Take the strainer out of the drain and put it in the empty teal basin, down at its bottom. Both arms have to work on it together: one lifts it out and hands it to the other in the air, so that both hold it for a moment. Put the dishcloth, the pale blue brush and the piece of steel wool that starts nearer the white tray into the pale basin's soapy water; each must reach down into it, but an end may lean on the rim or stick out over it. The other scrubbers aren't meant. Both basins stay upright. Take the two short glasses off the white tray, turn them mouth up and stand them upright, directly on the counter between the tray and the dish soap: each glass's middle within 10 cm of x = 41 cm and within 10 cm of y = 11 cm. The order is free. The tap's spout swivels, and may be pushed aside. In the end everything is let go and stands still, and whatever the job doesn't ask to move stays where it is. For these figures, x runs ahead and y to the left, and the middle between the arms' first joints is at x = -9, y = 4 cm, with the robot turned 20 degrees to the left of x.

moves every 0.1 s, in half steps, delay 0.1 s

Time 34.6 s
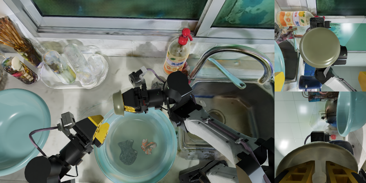C569 R486629286402500483501600497013 L480630274566502575501400502092

L546492561
L539482563506494502500
L534478559508494501500
L533478555508494501500
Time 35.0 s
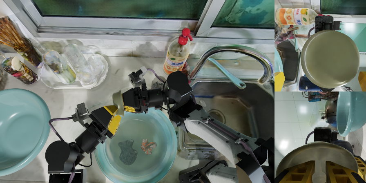C569 R486629286401500483501600497013 L488633282567504574502400504092

L529482544506496502500
L523488536
L515492524
R501496498 L511492517
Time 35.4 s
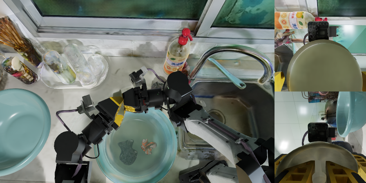C569 R486629287401500484501600497013 L491631287566503575502400502092

R501496498 L509492512
R501496498 L509492512
L509492510502500501495
L509492510502500501495
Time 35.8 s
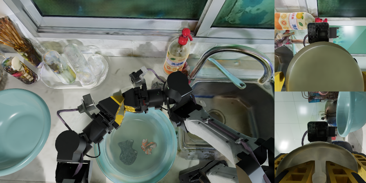C569 R486629286401500483501600497013 L492631288566503576502400502091

L506494506502500501492
L502496505502500501492
R499496502 L501498503500500500492
L502500501500500500492
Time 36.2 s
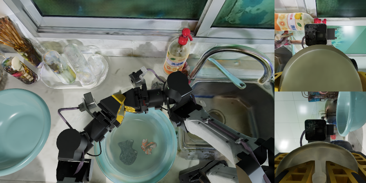C569 R486629286402500483501600497013 L492630289565502576502400501084

L502500501500500500495
L502500501500500500495
L502500501500500500506
hold
